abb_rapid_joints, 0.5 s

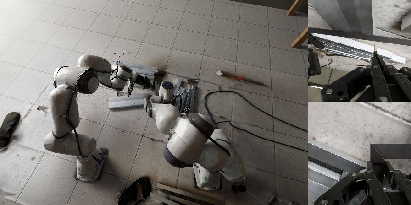R joints -67 -36 113 -139 60 139 79, 356 -76 42, -2 4 -100, 99 16 -1, 24. L joints -4 35 -18 -111 -71 132 121, 541 11 86, -10 -83 -55, 98 2 -20, 6. Camera -194 -45 1180, 48 3 -88, 7 -100 0
T_ROB_R: MoveAbsJ [-66.8,-36.4,112.7,-138.8,59.9,138.6,78.9], vmax, fine, tool0;
T_ROB_R: g_MoveTo 24.4;
T_ROB_L: MoveAbsJ [-4.1,35.4,-17.8,-111.3,-71.3,131.6,120.6], vmax, fine, tool0;
T_ROB_L: g_MoveTo 5.5;

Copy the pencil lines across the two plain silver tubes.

T_ROB_R: MoveAbsJ [-67.0,-37.1,113.2,-138.8,61.3,139.8,77.6], vmax, fine, tool0;
T_ROB_R: g_MoveTo 0.0;
T_ROB_L: MoveAbsJ [-4.6,38.1,-17.2,-108.7,-70.6,131.1,120.7], vmax, fine, tool0;
T_ROB_L: g_MoveTo 0.1;
